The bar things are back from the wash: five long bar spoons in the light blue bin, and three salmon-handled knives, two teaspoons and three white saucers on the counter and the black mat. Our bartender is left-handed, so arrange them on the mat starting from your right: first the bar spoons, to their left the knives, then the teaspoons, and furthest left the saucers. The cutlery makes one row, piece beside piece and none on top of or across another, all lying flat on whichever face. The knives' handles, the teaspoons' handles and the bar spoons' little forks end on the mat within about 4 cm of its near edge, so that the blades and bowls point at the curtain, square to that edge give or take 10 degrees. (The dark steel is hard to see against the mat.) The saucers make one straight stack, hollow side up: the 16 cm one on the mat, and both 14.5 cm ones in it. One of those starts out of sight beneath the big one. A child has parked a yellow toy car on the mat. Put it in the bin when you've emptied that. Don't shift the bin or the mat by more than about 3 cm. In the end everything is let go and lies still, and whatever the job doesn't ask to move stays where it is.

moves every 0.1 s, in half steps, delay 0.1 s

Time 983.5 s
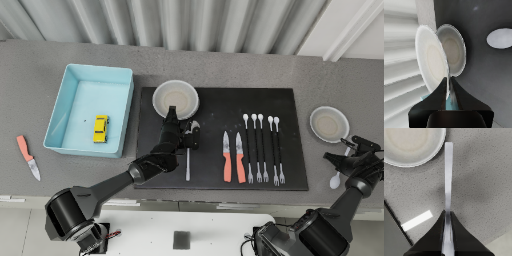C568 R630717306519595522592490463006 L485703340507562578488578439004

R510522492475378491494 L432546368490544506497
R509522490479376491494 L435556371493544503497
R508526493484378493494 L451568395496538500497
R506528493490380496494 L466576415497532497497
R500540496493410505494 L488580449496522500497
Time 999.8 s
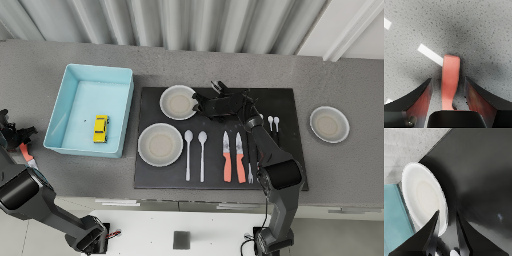C568 R509724363441577527568564466023 L357728330492599507585503553045

R490508496 L497508499
R491508495 L499506496
R491508495500498500476 L499504496497498499460
R491508495500498500476 L499506496497498499460
R494506496500498500490 L499504496497498499470
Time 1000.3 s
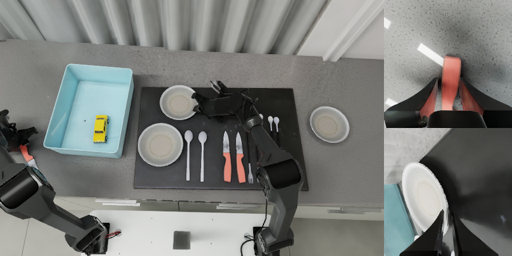C568 R508724363441576527568565466009 L356729330492599507585503553027

R496510495497498499494 L501504497499498498476
R496508495497498499494 L501504497499498498477
R496508495497498499494 L501504497499498498477
R499500498502500506494 L502492499500500500490
R501492502507500512494 L503480501503502503490
R504462505513500521494 L503452503510502509490
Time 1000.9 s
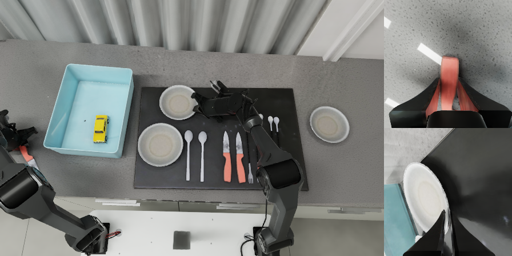C568 R508724363440575528567566467007 L356729330492599507584503554024

R509432505518502527494 L506426504516502513490
R508418503518502527494 L503422503517502515490
R510410504516502524495 L503432503514502514490
R510432504510502515496 L503456503509502507490
R510448503506502510496 L503472503506502504490
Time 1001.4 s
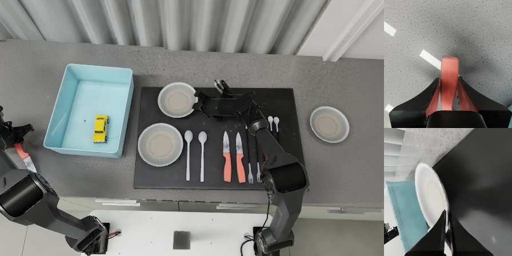C568 R507717364431564533557577472005 L356720331486598514584504554024

R507458501505500507496 L503480501
R507462501505500507496 L503482501
R507462501505500507496 L501482502
R506466504505502507496 L501482504
R503476503 L501484504
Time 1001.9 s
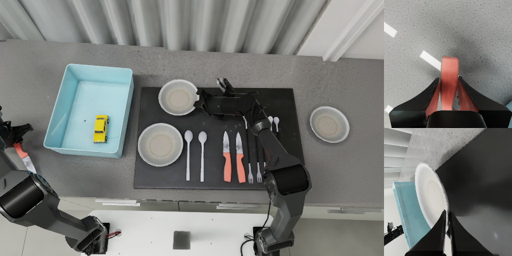C568 R508713364429561535555579473005 L356718331485598515584505554024

R501488502 L501490504
R500496500 L503496501
hold
hold
hold
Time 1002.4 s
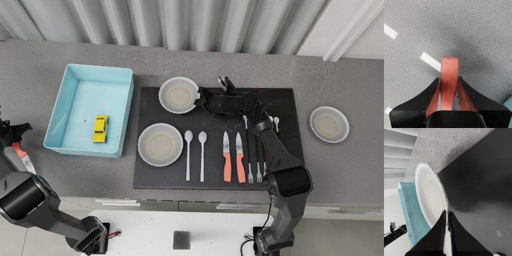C568 R508711364428560535554580474005 L357716331485598516584505554024

hold
R492500486499496498496 L500486500503496503490
R485500469497492497496 L499468498509494505490
R463500424494484496496 L500422494520484511490
R445504384491474493496 L499386492528474517490
R426508349489464489496 L497362482542446513490
R420510334488460487496 L497356471551424508490
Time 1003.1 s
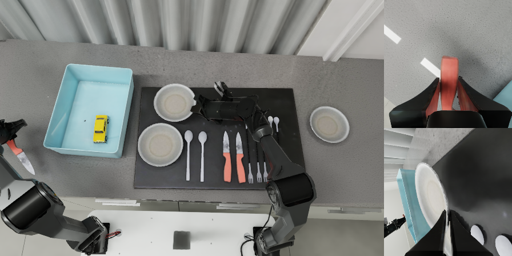C568 R501708350426562527558579479005 L357700329475593527576502564024

R433526355489464489496 L495390461553400492490
R445542380490468491496 L493426455553390481490
R469558428493480492496 L491464452549384472490
R484564466495490493496 L489488451547382468490
R494548490 L491514450546382464490
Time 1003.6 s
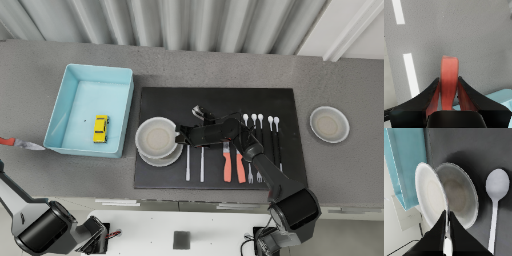C568 R491711327425566508565576489005 L359683320462586534511468594024

R497536497 L489532451543380463490
R497530497 L488572453531384459490
R497530497494500496496 L487606456520390458490
R497530497494500496496 L487642467498416458490
R497528497494500496496 L487664477483440457490
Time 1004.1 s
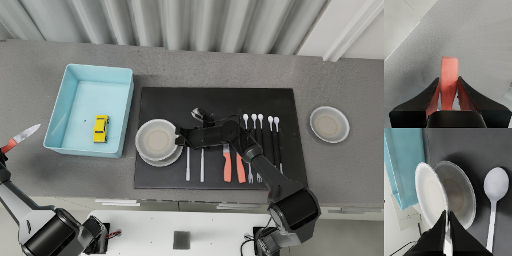C568 R491712328425565510564576490005 L360694310465591523438459567024

R499526496495500498496 L485664484474462461490
R499518496 L487656484471472464490
R499510498 L491624484474482472490
L493600483476490477490
L497574482480496482490
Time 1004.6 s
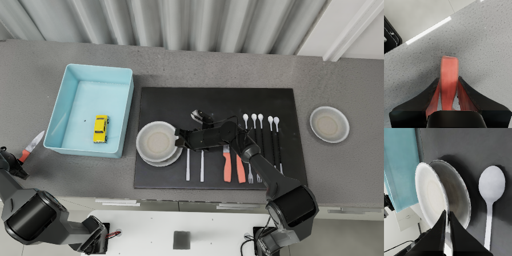C568 R491716327426566508565575488005 L359722308486599503416486552024

L499560481481498486490
L501548480482498488490
L503542481485498489490
L503534481486498493490
L503528481489500494490
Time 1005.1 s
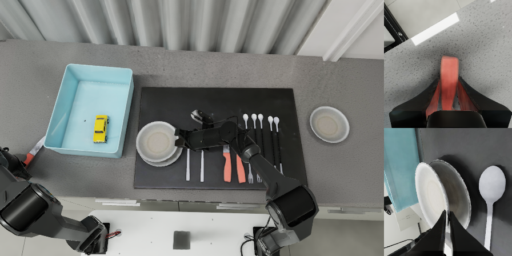C568 R491716327426566508565575488005 L359728308490600499415493552024

L503524481489500494514
L504524483489500494512
L504522483489498494509
L504522483489498494500
L505518485490500496500
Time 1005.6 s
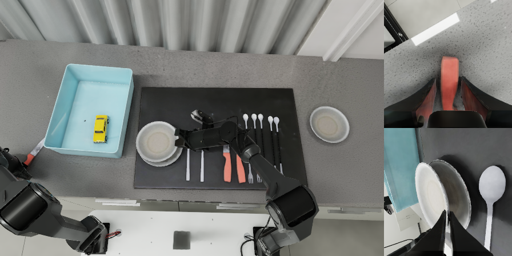C568 R491716327426566508565575488005 L359729307491600498415493552035

L506516487491500495500
L504508488492500497500
L504504488495500498500
L503486492499500503500
L503468497506502509500
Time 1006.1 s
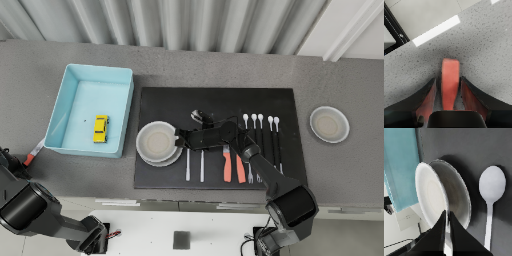C568 R491716327426566508565575488005 L359729307490599497415493552035

L503430501514508518500
L499394509524514527500
L502408510515552522500
L504436509502590516500
L506462510492618512500
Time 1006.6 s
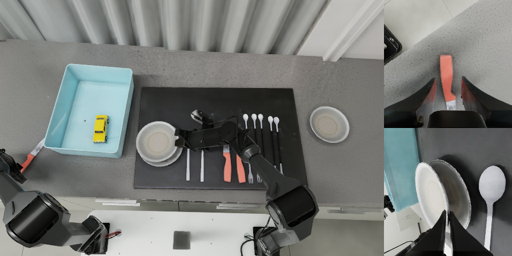C568 R491716327426566508565575488005 L359717306481598505425482564035

L507472512490630513500
L508474514491634515511
L508476514492634516511
L508478514492634518506
L510480513495634519500
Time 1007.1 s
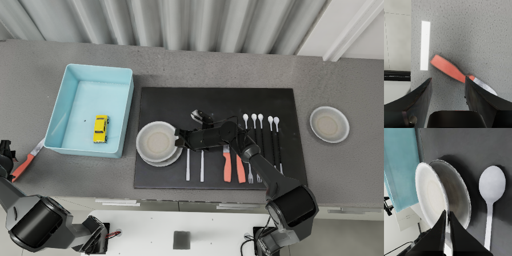C568 R491716327426566508565575488005 L361715306485598511505489599045

L510480513496634523500
L510480515499634524500
L510478515500632528500
L511478517503632529500
L509478518505630533500
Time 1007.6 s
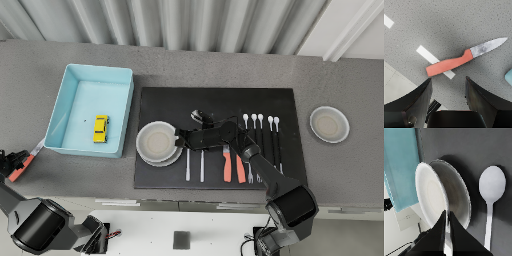C568 R491716327426566508565575488005 L363714306489598518585500553046

L510478520507630534500
L510478520509628537500
L511478522509624539500
L508478520511598532500
L505478522512572525500
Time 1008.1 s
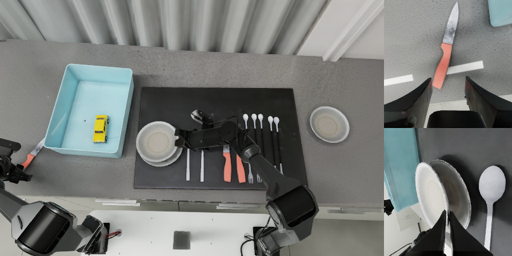C568 R491716327426566508565575488005 L365713306491596527592519466046

L502480521512538514500
L502482521514516507500
L502484521513502501500
L502484521513498501500
L502484521513498501500
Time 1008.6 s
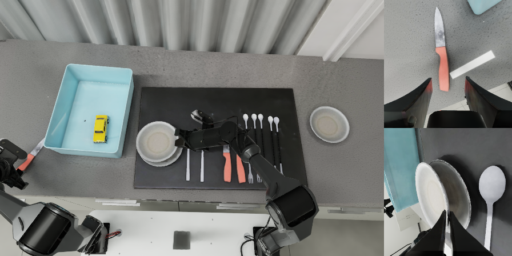C568 R491716327426566508565575488005 L365712306491595530579525445046

L502484521513498501500
L500486517512498502500
L498490512507498501500
L497494508
L497496503
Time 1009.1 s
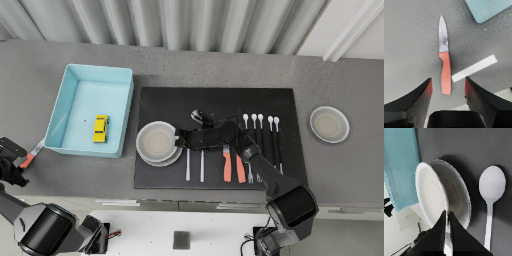C568 R491716327426566508565575488005 L366711308491593535580527447046

L497498503
hold
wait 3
R499506496497500499496 L492512501495498498500
R497514493 L484526502491494493500
R495520493 L469560504481488484500
